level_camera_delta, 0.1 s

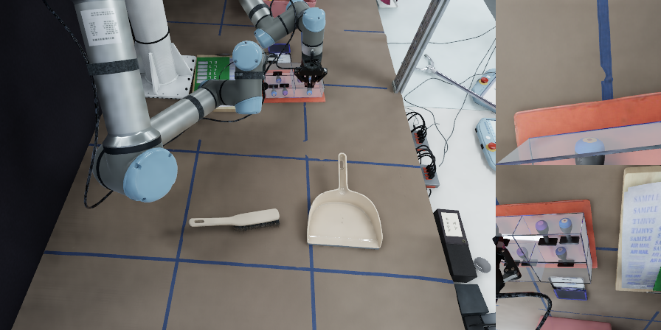R 49 775 978, 15 65 75, -99 12 10, 38. L 263 972 1069, 10 99 -1, -99 11 11, 9. Camera 1000, 1 82 57, 100 -1 0

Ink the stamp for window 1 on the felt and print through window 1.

R500500500500500500499 L495449504500500500491
